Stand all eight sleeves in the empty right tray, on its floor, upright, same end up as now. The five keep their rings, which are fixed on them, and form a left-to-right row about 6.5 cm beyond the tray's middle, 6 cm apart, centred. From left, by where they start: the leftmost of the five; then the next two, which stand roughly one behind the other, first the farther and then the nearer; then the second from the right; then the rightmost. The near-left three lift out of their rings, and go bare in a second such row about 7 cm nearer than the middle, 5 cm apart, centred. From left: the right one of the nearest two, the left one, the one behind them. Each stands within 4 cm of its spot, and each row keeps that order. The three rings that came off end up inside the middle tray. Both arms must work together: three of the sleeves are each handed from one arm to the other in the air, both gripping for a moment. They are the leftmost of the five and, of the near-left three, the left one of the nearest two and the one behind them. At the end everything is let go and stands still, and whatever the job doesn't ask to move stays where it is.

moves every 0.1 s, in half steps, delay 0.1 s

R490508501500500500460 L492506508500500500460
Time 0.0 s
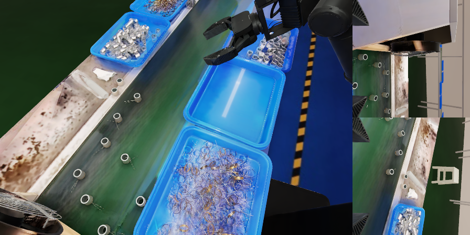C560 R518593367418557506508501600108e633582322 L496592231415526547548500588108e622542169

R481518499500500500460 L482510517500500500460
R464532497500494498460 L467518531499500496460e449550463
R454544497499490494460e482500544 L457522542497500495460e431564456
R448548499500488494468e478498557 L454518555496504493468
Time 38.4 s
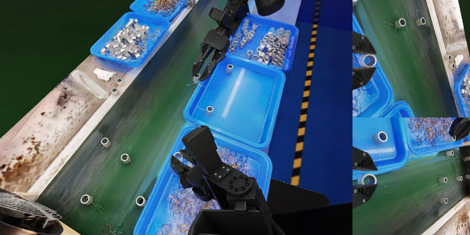C560 R522624369454570445423499563024e618527384 L505621295460571559582499557024e539582179

R570508532501488498490 L541494537499540502490
R570510532501488498490 L539494538500540502490
R570512532501490498490 L538496536500538502490
R568518530501490498490 L538498534499534502490e461490526
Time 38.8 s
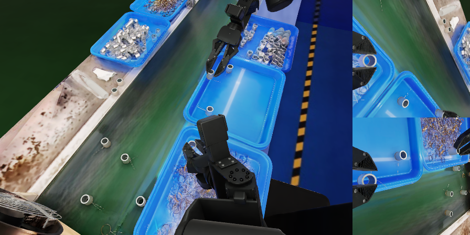C560 R536625374460570441417499556024e619525384 L515620303479570568595498531024e530579181

R566522531501490498490 L540496535499532502490
R537516517 L525494525500518502490
R530520513 L518496520500510502490
R532522512 L522500521498508500490
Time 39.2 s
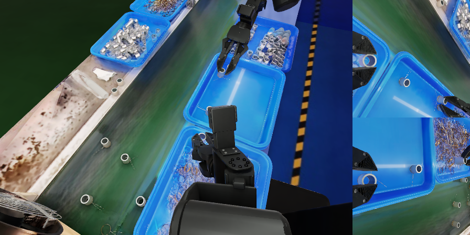C560 R546628379464571440414500551024e620527383 L522620308491570570599499513024e524578186

R530522511500498498490e512532491 L520498520500508500490
R518522508e512538489 L514498515
R508520508 L511498512
R510520506 L511498512
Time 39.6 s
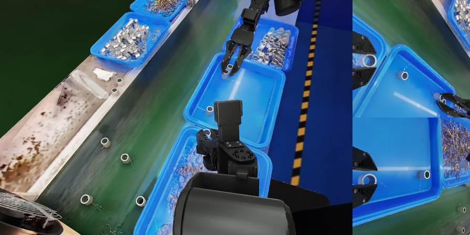C560 R551633381465571439413501550024e621533382 L525620312494570571600499509024e524578189

R503510505 L510500508500502500490
R497510505 L507502504
R497510503 L505502505
R496510501 L503500505
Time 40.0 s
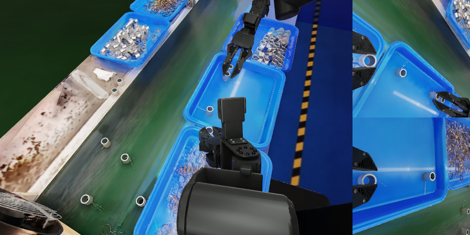C560 R553636381465571439413501550024e622537380 L527620313494570571600499509024e524579191

R497510503 L503498505
R496506501 L503500503
R496506501
R498508500
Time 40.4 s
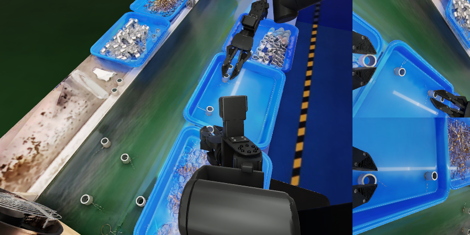C560 R553638382465571439413500550024e622540379 L528619314494570571600500509024e524579191

R498506500500500502517
R498502500500500500517
R500500500500500500514
R500500500500500500505
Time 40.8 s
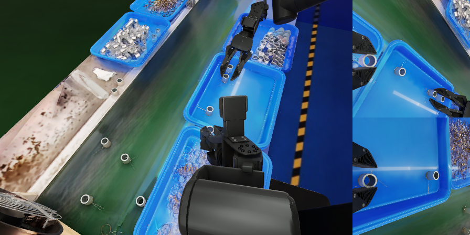C560 R553639382465571439413500550036e622541379 L528620314494570571600500509024e524579191

hold
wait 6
R500486500
R500474500
R496456491
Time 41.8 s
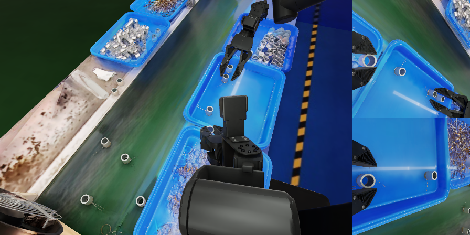C560 R552637381465571439414500550039e622538380 L528620314494570571600500509024e524579192

R490444478
R488452460500490498500
R489466443500484498500
R477476436500482500500
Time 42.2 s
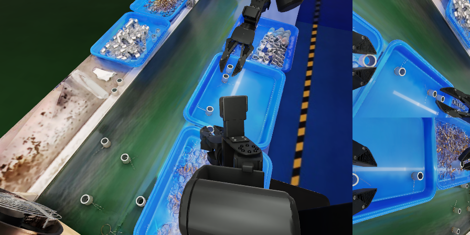C560 R549628376466571438412500548039e620526383 L528620314494570571600500509024e524579192

R478482438500478498500
R469484436498476500500
R463486435499478504500
R460488434499480504500
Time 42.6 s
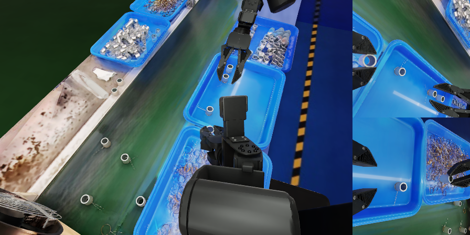C560 R546625363478571433406502533039e619525384 L528620314494570571600500509024e524579192

R462488433499478504500
R460488434499478504500
R458490434499478504500
R458490434499478504500
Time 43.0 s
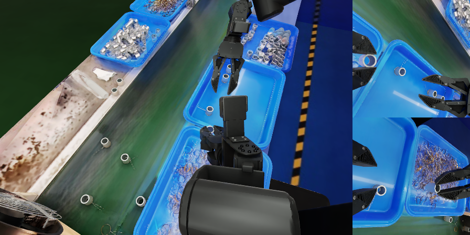C560 R540625350488571431402501518039e619534382 L528620314494570571600500509024e524579192

R460490434499480502500
R462492433499480502500
R465492437499480504500e474562478
R476492457499486502500e481542484
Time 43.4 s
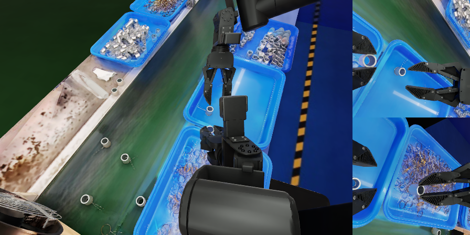C560 R534624337499571430400501503039e615545379 L528620314494570571600500509024e524579192

R477492467499490502500
R480496470500490502500
R483496465499492502500
R488496478
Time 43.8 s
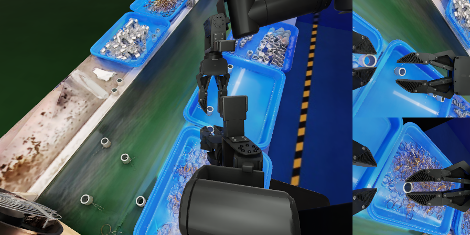C560 R530624330504571430400500495039e611552376 L528620314494570571600500509024e524579192

R491498482500496500500
R492500484
R491498482
R495498487
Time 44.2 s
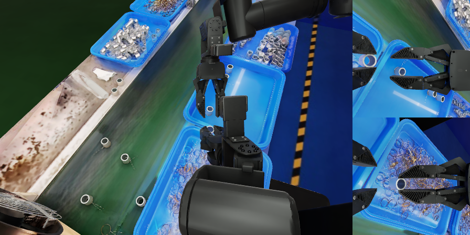C560 R529623326505571430400500493039e609554375 L528620314494570571600500509024e524579192

R495498487500496500500
R493500487
R493500487
R496500491
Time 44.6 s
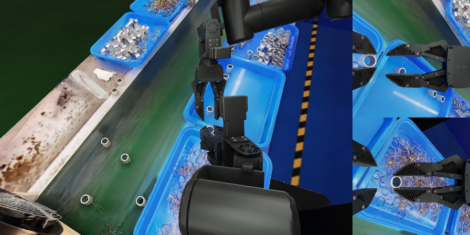C560 R528623323506571430400501491039e608555375 L528620314494570571600500509024e524579192

R497498495
hold
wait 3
R501504489
R501506481
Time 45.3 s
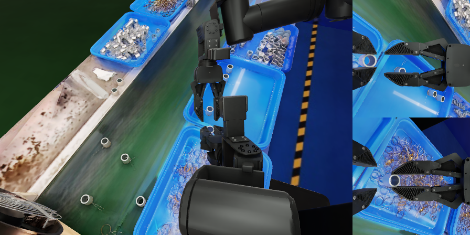C560 R527623322506571430400500491039e607556374 L528620314494570571600500509024e524579192

R504506474
R504506476
R505504478
R504502484
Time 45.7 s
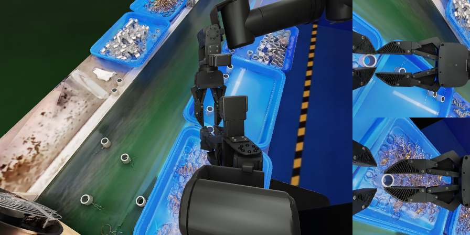C560 R527624318506571430400500491039e608557374 L528620314494570571600500509024e524579192

R503502487
R501502487
R503502487
R503500489
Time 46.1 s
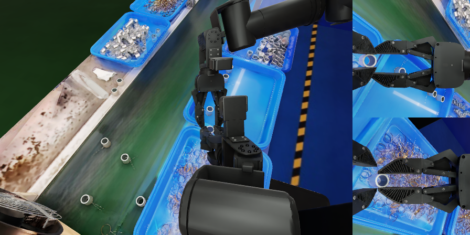C560 R528624316506571430400500491039e608557373 L528620314494570571600500509024e524579192

R502500491
R502502491
R500502494
hold
